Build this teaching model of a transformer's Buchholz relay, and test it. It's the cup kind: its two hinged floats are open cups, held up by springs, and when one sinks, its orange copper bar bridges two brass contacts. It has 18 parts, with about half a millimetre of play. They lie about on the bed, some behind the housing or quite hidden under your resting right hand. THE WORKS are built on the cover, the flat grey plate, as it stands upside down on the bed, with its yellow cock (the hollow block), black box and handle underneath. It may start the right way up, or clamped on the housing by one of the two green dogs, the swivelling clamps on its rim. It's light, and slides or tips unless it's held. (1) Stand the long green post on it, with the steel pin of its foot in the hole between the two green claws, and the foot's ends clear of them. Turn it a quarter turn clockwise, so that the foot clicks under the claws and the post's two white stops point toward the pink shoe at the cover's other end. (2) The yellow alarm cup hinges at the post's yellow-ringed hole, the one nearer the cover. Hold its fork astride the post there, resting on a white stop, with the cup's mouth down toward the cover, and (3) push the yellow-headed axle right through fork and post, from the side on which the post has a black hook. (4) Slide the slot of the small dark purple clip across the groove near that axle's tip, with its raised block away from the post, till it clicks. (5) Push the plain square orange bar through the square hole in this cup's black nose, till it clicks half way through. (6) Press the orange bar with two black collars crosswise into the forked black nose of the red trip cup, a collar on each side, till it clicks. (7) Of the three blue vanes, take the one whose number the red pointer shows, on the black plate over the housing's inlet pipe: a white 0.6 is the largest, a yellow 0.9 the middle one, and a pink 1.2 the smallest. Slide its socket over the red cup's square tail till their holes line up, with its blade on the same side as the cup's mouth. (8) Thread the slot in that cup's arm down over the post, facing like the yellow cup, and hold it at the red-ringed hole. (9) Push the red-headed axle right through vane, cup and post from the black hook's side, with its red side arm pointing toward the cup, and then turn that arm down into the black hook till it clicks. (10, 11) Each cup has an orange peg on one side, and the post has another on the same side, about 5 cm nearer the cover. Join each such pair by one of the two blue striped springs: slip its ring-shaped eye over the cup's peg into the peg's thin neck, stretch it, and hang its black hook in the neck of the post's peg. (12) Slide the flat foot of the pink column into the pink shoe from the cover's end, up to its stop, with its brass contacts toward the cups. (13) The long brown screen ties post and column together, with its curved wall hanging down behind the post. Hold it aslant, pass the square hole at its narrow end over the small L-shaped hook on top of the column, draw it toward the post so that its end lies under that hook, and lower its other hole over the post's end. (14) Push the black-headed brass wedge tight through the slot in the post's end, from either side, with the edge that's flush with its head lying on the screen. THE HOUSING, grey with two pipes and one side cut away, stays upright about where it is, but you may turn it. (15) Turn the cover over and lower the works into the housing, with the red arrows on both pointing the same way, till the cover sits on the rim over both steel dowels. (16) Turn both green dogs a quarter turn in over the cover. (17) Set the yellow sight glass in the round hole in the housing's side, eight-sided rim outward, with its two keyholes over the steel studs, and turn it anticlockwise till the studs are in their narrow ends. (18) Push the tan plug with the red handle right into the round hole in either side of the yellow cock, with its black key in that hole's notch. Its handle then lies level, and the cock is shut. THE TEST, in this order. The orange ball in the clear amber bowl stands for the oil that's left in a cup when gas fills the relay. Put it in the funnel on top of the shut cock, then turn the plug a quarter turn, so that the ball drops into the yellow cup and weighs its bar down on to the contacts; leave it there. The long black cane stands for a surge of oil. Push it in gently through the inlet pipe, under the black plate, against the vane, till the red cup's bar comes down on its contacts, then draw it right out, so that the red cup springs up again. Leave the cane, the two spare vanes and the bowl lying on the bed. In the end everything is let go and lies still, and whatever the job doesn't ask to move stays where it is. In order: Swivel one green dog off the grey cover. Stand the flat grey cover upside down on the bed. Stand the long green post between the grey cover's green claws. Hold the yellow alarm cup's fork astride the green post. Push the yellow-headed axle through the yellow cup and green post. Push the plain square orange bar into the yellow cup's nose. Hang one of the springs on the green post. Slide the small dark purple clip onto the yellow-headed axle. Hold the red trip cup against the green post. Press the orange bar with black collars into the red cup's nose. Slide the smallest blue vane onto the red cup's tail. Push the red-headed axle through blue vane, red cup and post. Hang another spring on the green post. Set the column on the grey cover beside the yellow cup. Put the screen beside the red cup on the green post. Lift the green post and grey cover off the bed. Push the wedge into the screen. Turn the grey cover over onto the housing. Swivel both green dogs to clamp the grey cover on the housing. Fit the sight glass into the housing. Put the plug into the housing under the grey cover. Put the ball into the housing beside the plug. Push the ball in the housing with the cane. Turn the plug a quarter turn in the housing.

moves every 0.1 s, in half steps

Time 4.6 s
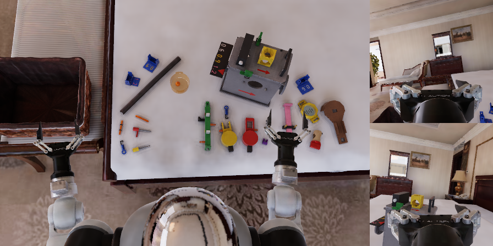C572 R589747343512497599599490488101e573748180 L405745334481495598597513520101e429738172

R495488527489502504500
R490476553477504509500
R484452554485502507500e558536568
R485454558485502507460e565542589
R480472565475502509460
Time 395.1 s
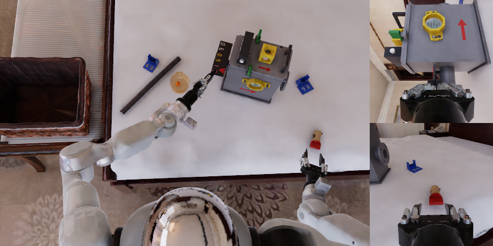C572 R634814321529551581594503465055e640701218 L536789397565498576502600501004e423746294

R510506490
R510504490498496498500
R508506490
R508500498e493506473
Re490510471
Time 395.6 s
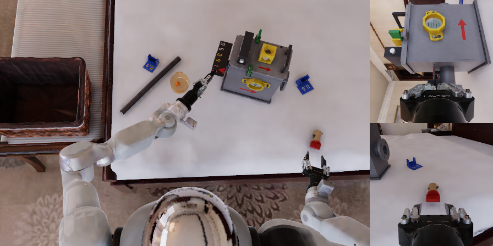C572 R636815319527552581595501467055e640701217 L536789397565498576502600501004e423746294

R504498499
hold
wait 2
R504504520
R507510533498498500500
R508506531
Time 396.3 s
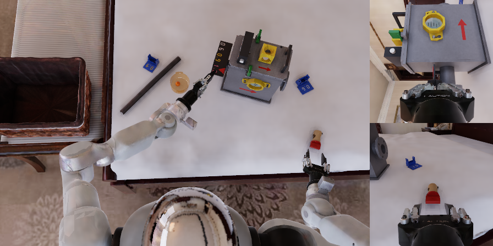C572 R637817323527552581595501468055e638704215 L536789397565498576502600501004e423746294

R507506525e490526490
R506512521e489528486
R508506521
R506504519
R503508514
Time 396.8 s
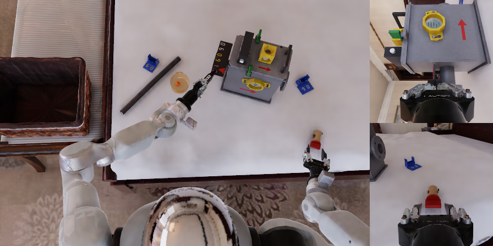C572 R638819327527553581595501468055e637709213 L536789397565498576502600501004e423746294

R503508514
R502506512
R502506510
R502506510
R501504506500500500460
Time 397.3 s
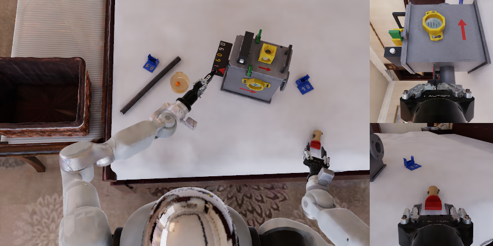C572 R639820330527552581595501468050e636712213 L536789397565498576502600501004e423746294

R501500504500500500460
R498502500500500500460
R498502500500500502461
R500500500500500502461
R500500498500500500461
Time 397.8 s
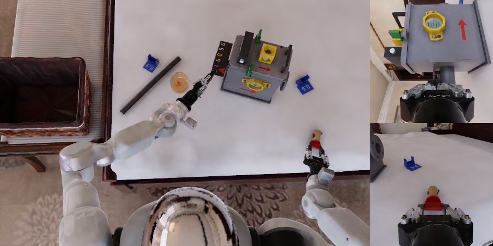C572 R639820330527552581595502468040e636712214 L536789397565498576502600501004e423746294

hold
hold
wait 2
R485460507
R470418514500504500490
R444400536504506499490
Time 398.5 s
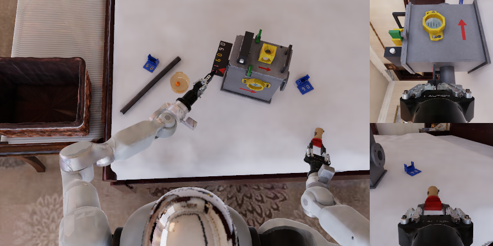C572 R637811331530552580593500464040e638706216 L536789397565498576502600501004e423746294

R423412542504506499490
R413418546504506501490
R417412553506506501490
R416412551509506502490e490544512
R416414551511508502490
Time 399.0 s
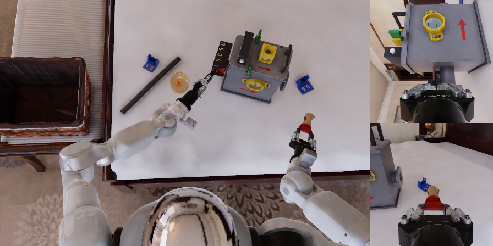C572 R619792341537550578591500458040e637711219 L536789397565498576502600501004e423746294

R417416553513506502490
R415416555513506502490
R419416555515506501490
R416414559519504502490
R418420561518504500490
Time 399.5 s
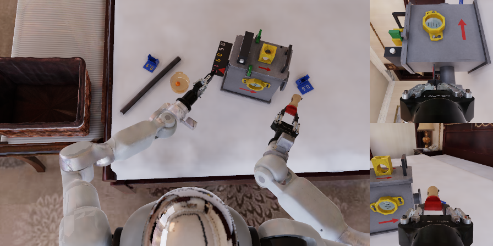C572 R600772352542541581588503452040e628733224 L536789397565498576502600501004e423746294

R419426563520502500490
R426440559517498503490
R439458553513496502490
R449460551510494500490
R468478533506496499490e460538516
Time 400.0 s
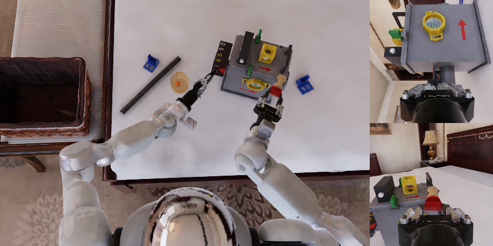C572 R585760365541531586589508455040e617748236 L536789397565498576502600501004e423746294

R472484532498492500490e466530515
R470498532490490502490
R472484536494490499490
R476486531494490501490
R480492522496492501490
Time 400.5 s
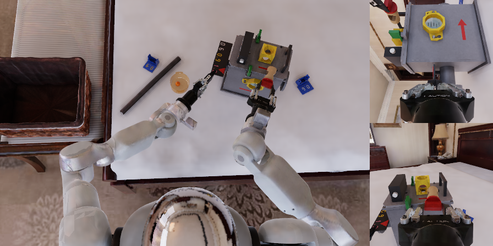C572 R578759372533537587593505463040e612752241 L536789397565498576502600501004e423746294

R487492519494494501490e487510515
R487498517492492500490e487510515
R489494516494494501490
R491496514494494501490
R491496514492494502490
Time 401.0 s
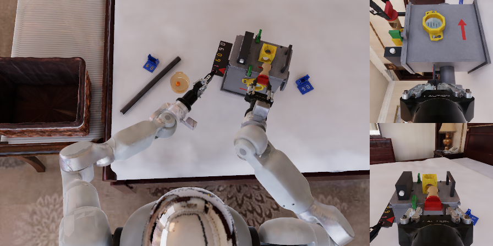C572 R574760375527543586595503468040e611753245 L536789397565498576502600501004e423746294

R493496516492494500490e516484529
R494492513496496501490e520478531
R500492510
R501496504
hold
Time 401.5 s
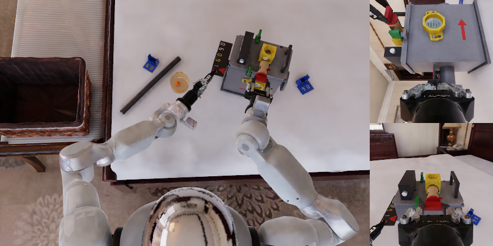C572 R573759376525546585596502471040e613750249 L536789397565498576502600501004e423746294

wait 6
R501502506
R504506509
R505508513500500498490
R505508513e515484515
R505506513e518480517
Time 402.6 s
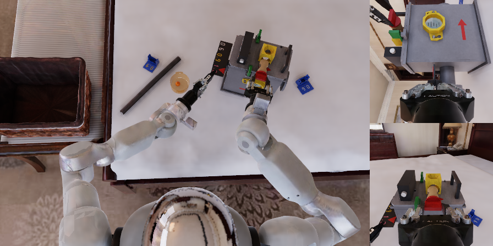C572 R574761379525546585596502471040e614749250 L536789397565498576502600501004e423746294

R507504513
R504504507
hold
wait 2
R500502502
R503502504502500498490
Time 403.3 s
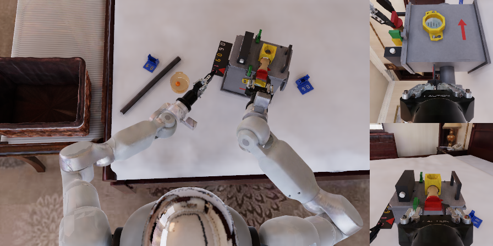C572 R574761380526545585596501471040e616747252 L536789397565498576502600501004e423746294

R504500507
R502502512
R503500514e509488515
R502500512e511486514
R504498507
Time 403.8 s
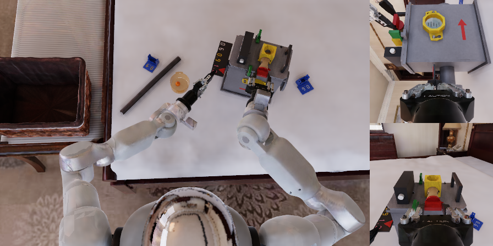C572 R575762383526545585596501471040e617746254 L536789397565498576502600501004e423746294

hold
hold
hold
R501498506
R502498510
R505498515498500502490
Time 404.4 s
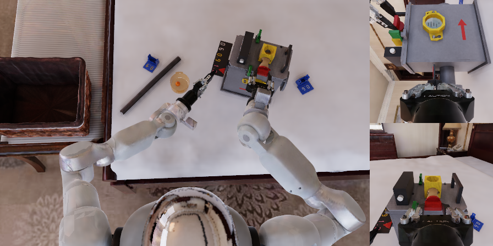C572 R576762384526545585596501471040e617745255 L536789397565498576502600501004e423746294

R505498517
R506498519
R506498519e506488519
R506498519e508484519
R506498519
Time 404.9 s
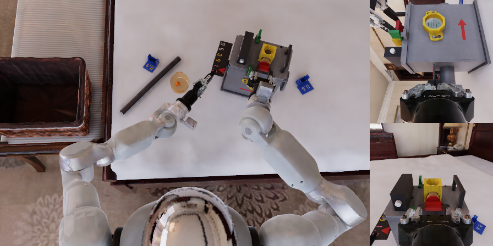C572 R577761389525546585596502471040e617744258 L536789397565498576502600501004e423746294

R502500512
R502500512
R503498514
R502498512
R502498508e506488511
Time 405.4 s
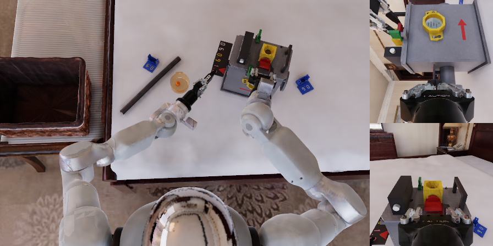C572 R578761391525546585596502471040e617743260 L536789397565498576502600501004e423746294

R502500508e508486511
R502498510
R502500510
R501500506
R501500504
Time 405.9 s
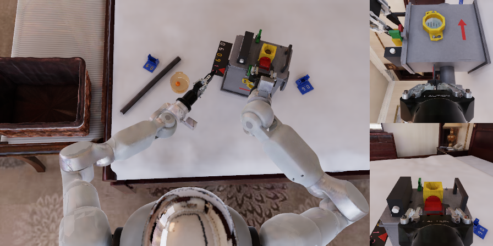C572 R578761393525546585596501471040e618741262 L536789397565498576502600501004e423746294

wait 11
R500500502500500500514 L500500500500500500514
R500500502500500500508 L500500500500500500514
R500500502500500500507 L500500500500500500512
hold
hold
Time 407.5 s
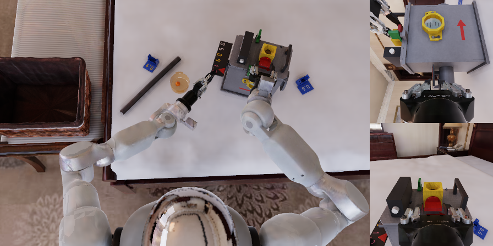C572 R578761393525546585596501471047e618741261 L536790397565498576502600501017e422746293

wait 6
R494488479 L480498480
R485476456 L462500461
R481478447497498496500 L442514465493494493500
R484486448493498495500 L437524478485490487500
R491494465493500497500 L453518489489492488500
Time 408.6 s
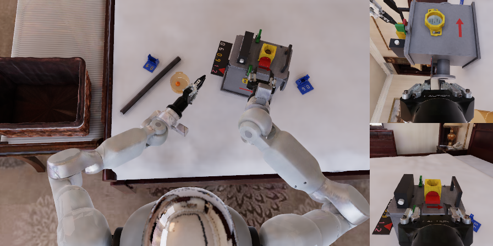C572 R575758384526548584596499471047e619741259 L525792391561498579508600496017e413746288

R486514470485496495488e511484512 L454510495485490485519
R481536465474492491488e511478524 L447504498477488478519
R463536477478484490491 L443504499477488478513
R447538490485480495500 L449506498480490480500e475508464
R450540494489482498500e512474522 L463504497482492483500e482508469
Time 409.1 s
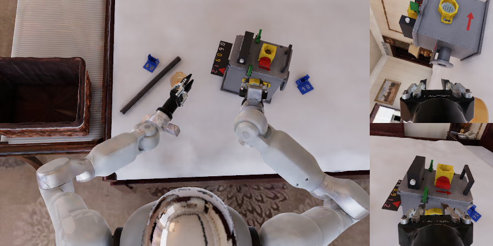C572 R567767378520560577598490483036e620738263 L512793391554503584526594480035e407747281

R449540498492480500500e517464525 L463506499483492485500
R448536506495476497500 L463504499482494483500
R446538507496476499500 L463506499481494485500
R444540507496476499500e508476521 L461508500481496485500
R441538510498474498500e508470529 L463504497478496484500
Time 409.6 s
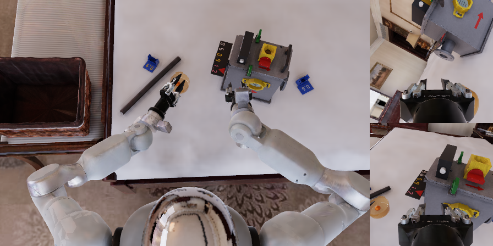C572 R551776379503563577599490505036e622733268 L503794392550510586540585466035e402746276

R452532514502476498500 L461508500481496485500
R452534514500478498500 L465504499481498485500
R445538513498476498500 L463510499477498486500
R447534512500476500500e498476533 L465506501479496488500
R450536514500476498500e499470537 L467506500479498488500e482494481
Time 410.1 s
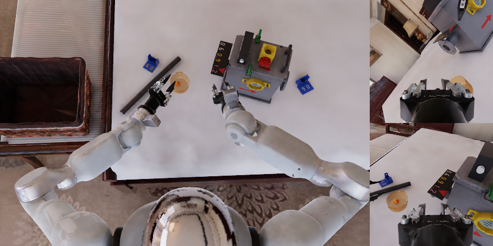C572 R537785382486563576596490527036e622730274 L494796392550521584552571452035e396743272

R451534518499474496500 L465510499477500486500
R456528517500478498500 L464506501479498488500
R454532517499476496500 L465508501478498490500
R447538519497472496500e485478546 L467512500473498489500
R460530514497480496500e486474544 L468506504480498492500
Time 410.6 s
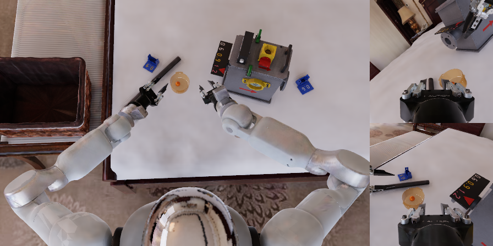C572 R524793386470565570587488548036e619726282 L486798391552533579559553439035e392740270

R463524520497478495500 L468506504480500492500
R447532521495470493500 L466514503471500489500
R467524519497480495500 L467508509480498494500
R473524518495482493500 L469506508479498496500
R463532518488472492500e468464557 L467518500468498494500
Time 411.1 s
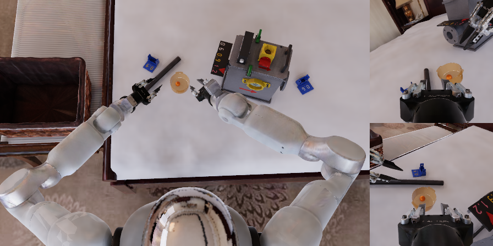C572 R513800388459570558574488567036e613722292 L479802391555546570563533429035e389736270

R462532524486470491500e459452569 L457514509467496496500
R475526529485472487500 L459516510465496499500
R484524523481474485500 L465516509465494501500
R490520522479478488500 L467514511468492504500e511496524
R500510520488488492500 L485508507480496504500e511502516
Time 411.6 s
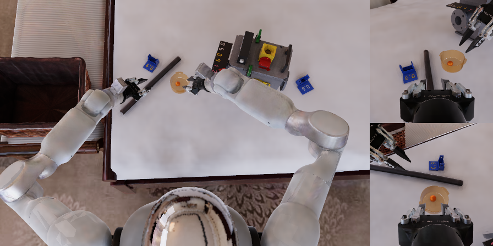C572 R506806391454581536555495583036e602714306 L471806392552565556566511426035e389733275

R503510518488490492500e463456540 L489506508485494505500
R502514508484488491500e455452541 L486514503481492508500
R503506518490488490500 L491510504483492505500
R505506513493492493500 L495506503489496504500
R505506507 L496510503489494506500
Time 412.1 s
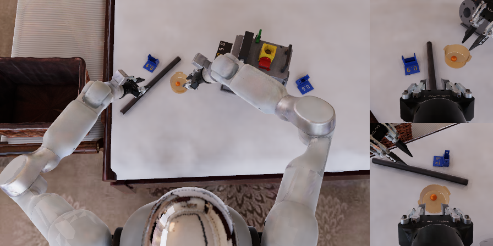C572 R505809393456587522547502588036e593706314 L468808393546574549570504428035e391733279

R505502505 L495512503487492509500
Re497478507 L498512502485492509500e508482531
Re496474509 L496512503487492507500e507476533
R505498503 L496506503493496505500
hold
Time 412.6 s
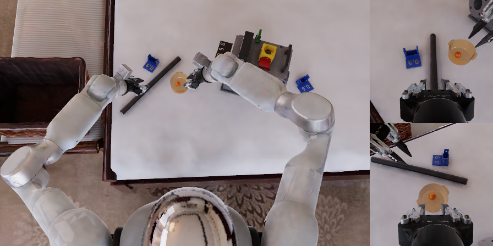C572 R506809394456587522547502588036e591703315 L467811394538581544574501433035e394730285

hold
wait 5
R487520507 L510516510498500502500
R476536513 L518532519495500505500
R476534505498500502500 L517526515
R482530503 L511520512
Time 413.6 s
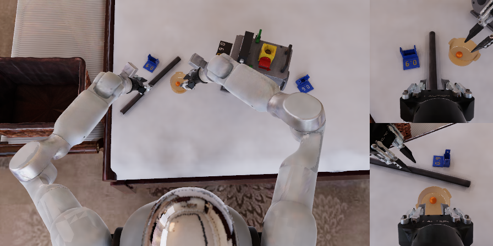C572 R502813396456587522547502588036e587706316 L470815396536583542574501433035e398731289

R485528507 L507522513498498502500e511484526
R478528504e467508509 L512522510e512480530
R488520502e477500509 L504510509
R495516505 L502510508
R495512507 L505512507
